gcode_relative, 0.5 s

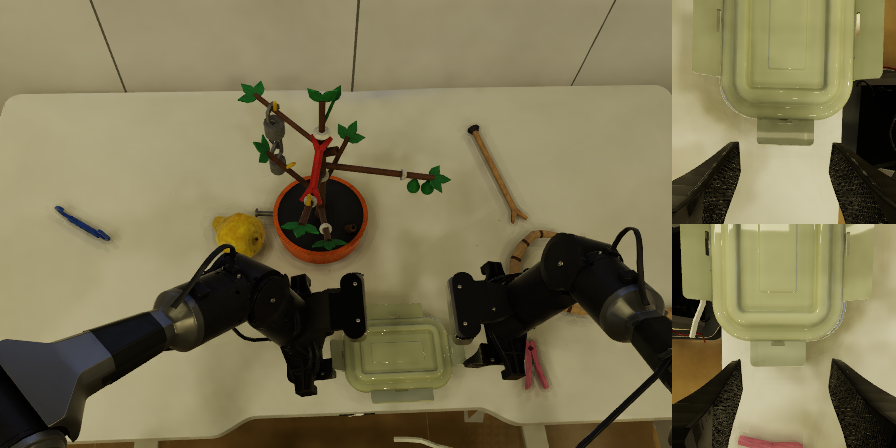R 277 -195 86, -2 31 -95, 100 7 0, 58. L 259 -4 84, 3 -35 -94, -100 -8 0, 58. Camera -2 0 855, 50 -2 -86, 1 -100 3

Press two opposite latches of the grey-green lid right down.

T1 G91 G1 X50.9 Y38.3 Z2.9 A2.3 B3.7 C-2.7 S38.0
T2 G91 G1 X-33.8 Y-21.2 Z3.9 A-4.1 B-4.0 C3.1 S37.0
